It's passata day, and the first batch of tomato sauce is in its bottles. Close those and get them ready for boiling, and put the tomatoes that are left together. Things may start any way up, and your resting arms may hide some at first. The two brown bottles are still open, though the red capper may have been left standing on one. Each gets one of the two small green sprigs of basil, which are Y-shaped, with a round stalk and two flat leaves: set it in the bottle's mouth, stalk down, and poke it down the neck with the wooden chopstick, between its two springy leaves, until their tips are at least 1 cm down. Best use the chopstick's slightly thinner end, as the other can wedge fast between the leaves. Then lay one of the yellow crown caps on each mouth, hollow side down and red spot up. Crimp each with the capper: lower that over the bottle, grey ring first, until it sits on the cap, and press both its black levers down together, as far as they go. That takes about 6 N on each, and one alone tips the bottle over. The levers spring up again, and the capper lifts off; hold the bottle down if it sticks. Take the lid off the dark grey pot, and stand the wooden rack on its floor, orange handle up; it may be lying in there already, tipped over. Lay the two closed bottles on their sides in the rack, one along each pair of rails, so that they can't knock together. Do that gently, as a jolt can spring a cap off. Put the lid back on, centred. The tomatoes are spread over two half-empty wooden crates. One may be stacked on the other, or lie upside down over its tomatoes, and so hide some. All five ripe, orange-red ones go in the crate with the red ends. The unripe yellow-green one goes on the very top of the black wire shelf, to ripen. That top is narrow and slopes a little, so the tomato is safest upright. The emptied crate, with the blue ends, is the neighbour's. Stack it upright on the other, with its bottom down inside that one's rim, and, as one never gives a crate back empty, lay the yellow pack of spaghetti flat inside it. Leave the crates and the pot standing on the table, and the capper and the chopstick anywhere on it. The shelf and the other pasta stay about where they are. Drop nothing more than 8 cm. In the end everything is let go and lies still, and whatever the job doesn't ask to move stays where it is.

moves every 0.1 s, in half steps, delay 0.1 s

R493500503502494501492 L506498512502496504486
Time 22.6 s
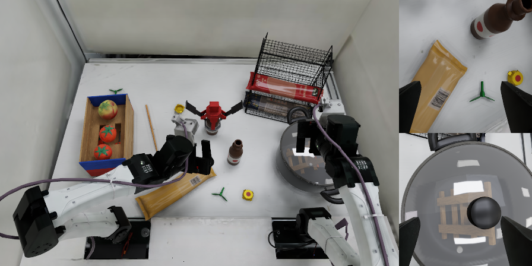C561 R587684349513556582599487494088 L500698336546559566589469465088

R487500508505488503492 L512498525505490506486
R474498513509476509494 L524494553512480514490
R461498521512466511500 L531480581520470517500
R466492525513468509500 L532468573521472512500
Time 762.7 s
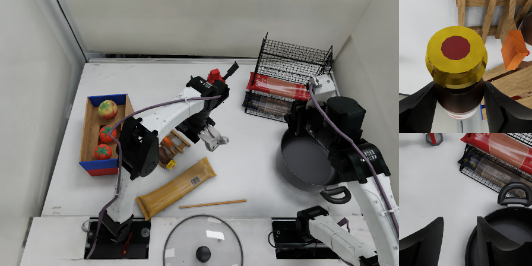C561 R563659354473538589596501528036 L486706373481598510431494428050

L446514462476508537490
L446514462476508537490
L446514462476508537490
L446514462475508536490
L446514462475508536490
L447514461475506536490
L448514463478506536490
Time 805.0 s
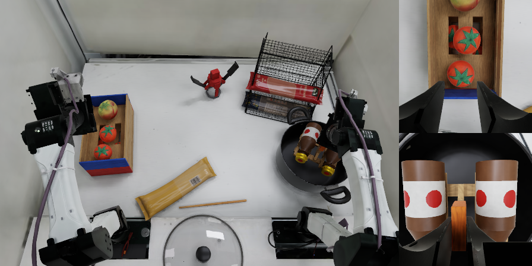C561 R599690351532575558586502450014 L418669351489570571599504512036

R509524511509502494490
R509526511509502494490
R508526510509502494490
R508526510508502496490
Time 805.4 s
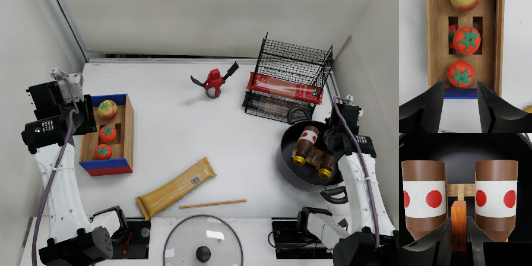C561 R599696352532575558586502450014 L418669351489570571599504512036

R506526512508502496490
R506526512508502496490
R506526512508502496490
R506522512508502496490
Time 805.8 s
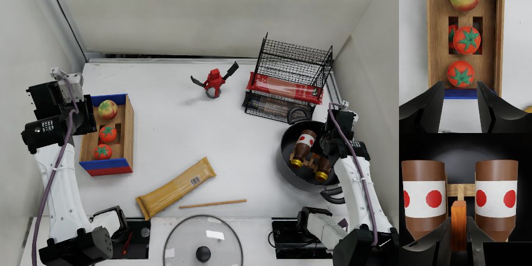C561 R600703351532575558586502450014 L418669351489570571599504512036

R506512512509502494490
R506508512509502494490
R506506512508502496490
R508506510508502496490
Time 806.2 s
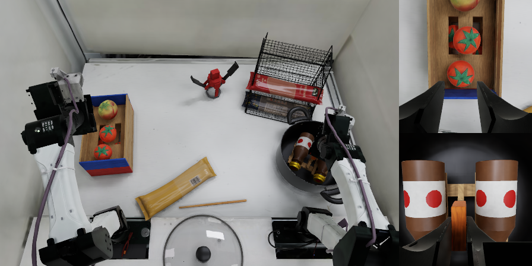C561 R600708352532574559586503450014 L418669351489570571599504512036

R506506509506502495490
R506502509505502496490
R505502506505502496490
R504504508505502496490
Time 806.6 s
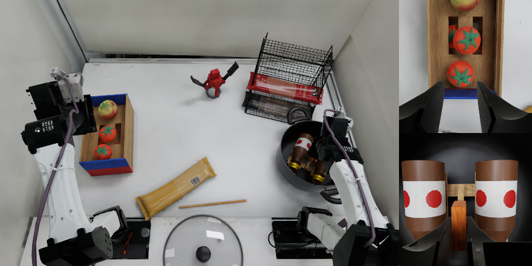C561 R600710352532574559586503450014 L418669351489570571599504512036

R505504506505502496490
R505500506
R505496506503502495490
R504492508503502495490
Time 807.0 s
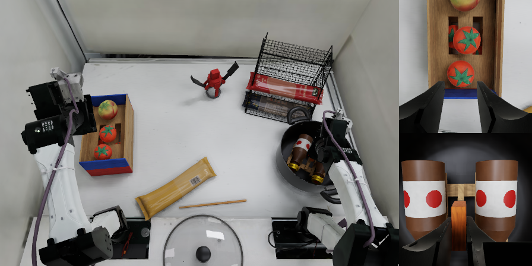C561 R600711352532574560586503450014 L418669351489570571599504512036

R505492506503502495490
R505494506
R505494506
R504494505
R504494505
R504494505
R504494505
R504494505
R504494505
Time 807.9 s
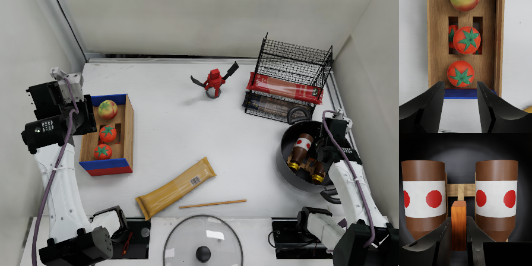C561 R600711352533573560586502450014 L418669351489570571599504512036

R505496503
R503496502
R503498502
R502500501
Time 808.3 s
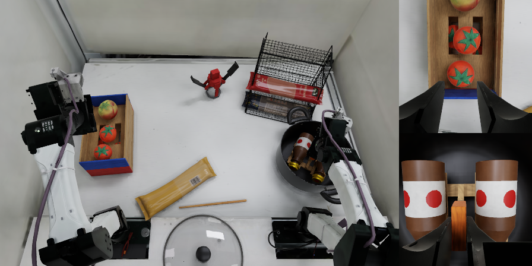C561 R600711353534572560586502449014 L418669351489570571599504512036

R502502501
R502508501
R500512500
R501518498
R501520498
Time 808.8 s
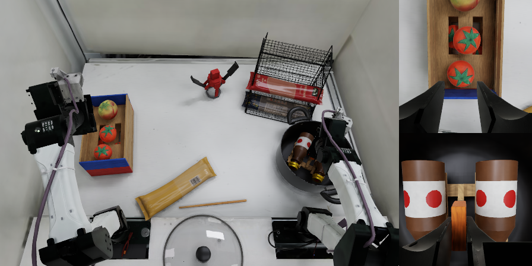C561 R600711353534571561586502449014 L418669351489570571599504512036

R501520498
R502518501
R502520501
R502520501
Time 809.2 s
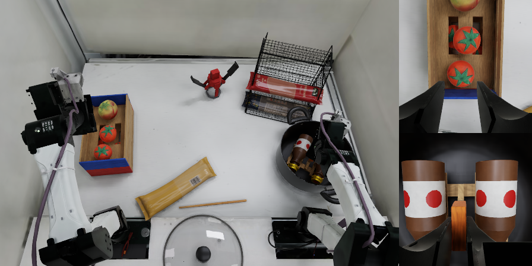C561 R600713353534571561586502449014 L418669351489570571599504512036

R502522501
R502522501499502502490
R502520501
R502520501
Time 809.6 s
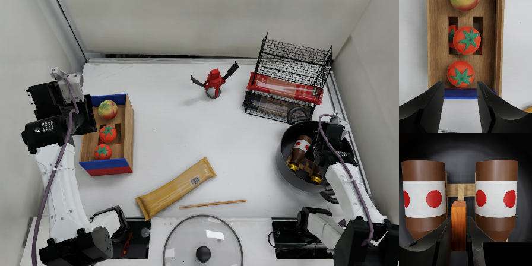C561 R600716353535571561586502449014 L418669351489570571599504512036

R503520500
R501522498
R500522497
R500522497
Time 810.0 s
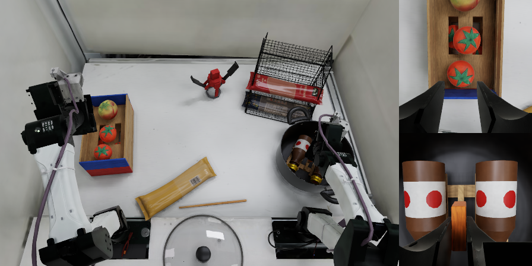C561 R601716353535570562586502449014 L418669351489570571599504512036

R499522494
R499522494
R497520493
R497520493
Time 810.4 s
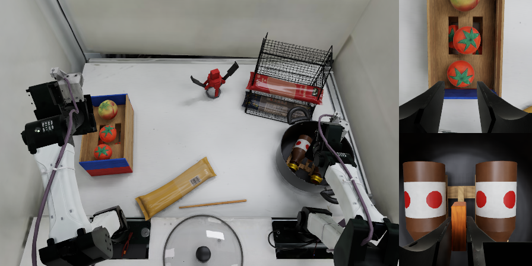C561 R601716354536570562586502448014 L418669351489570571599504512036

R497520493
R497520493
R497520493
R497520493
R497520493
R496520492
R495520494
R495520494
R496520492
R496520492
R496520492
R496520492
R497520493
R496518492495500504490
R495516489495498504490
R492514487492498504490
R493510485492498504490
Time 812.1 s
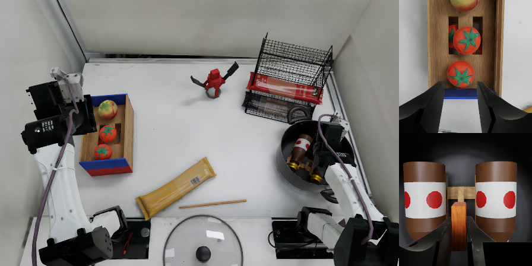C561 R601716354536569563586502448014 L418669351489570571599504512036

R490512486492498504517
R493512485492498504517
R493510485492498504516
R493516478488500506500
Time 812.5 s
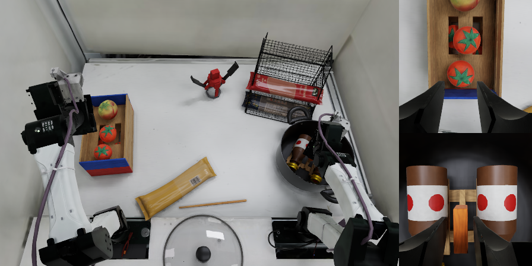C561 R601715355536567564586503449029 L418669351489570571599504512036

R491520474487498505500
R490520473484498506500
R490520473484498506500
R489508470484498506500
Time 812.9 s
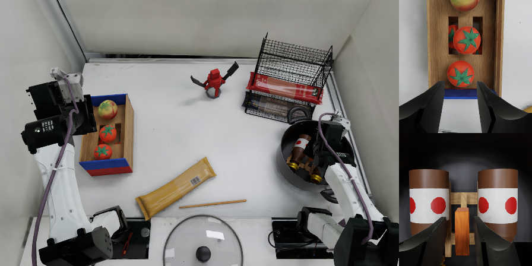C561 R601715356536567565586503449030 L418669351489570571599504512036

R489498468484500506500
R486470464484500506500
R484442460484500506500
R484420457487500505500
R480418449484500506500
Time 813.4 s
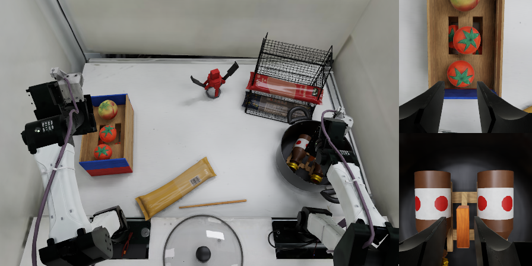C561 R601708356536566566586504449030 L418669351489570571599504512036

R479432439478500507500
R480440435474500506500
R484458435472500505500
R486472436473502503500
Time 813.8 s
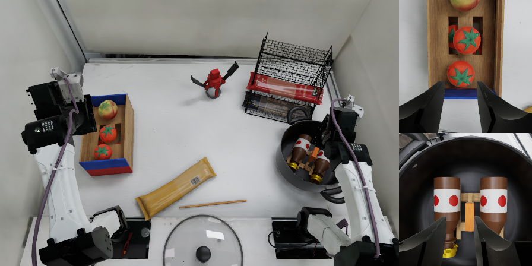C561 R599692355535564569586506449030 L418669351489570571599504512036

R488496440473502503500
R489512446475502504500
R492516453478502504500
R494514457481502503500
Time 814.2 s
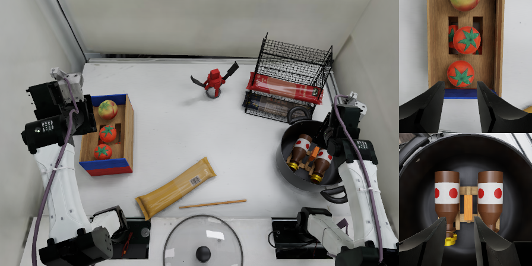C561 R599689353535566566586505449030 L418669351489570571599504512036

R493512461482502505500
R495510462482500505500
R495510462483500503500
R494510464483500503500
R494510464483500503500
R494510464483500503500
R494510464483500503500
R494510464483500503500
R494510464483500503500
R494510464483500503500
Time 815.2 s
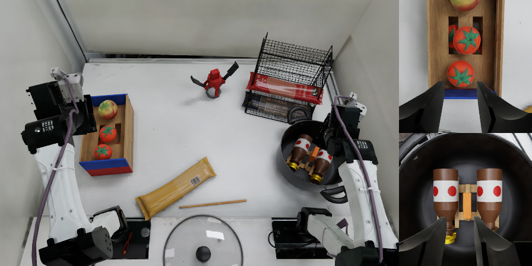C561 R599689352535567566586505449030 L418669351489570571599504512036

R495510465483500503500
R495508469486500502500
R495510472488500504500
R494512477489500502500
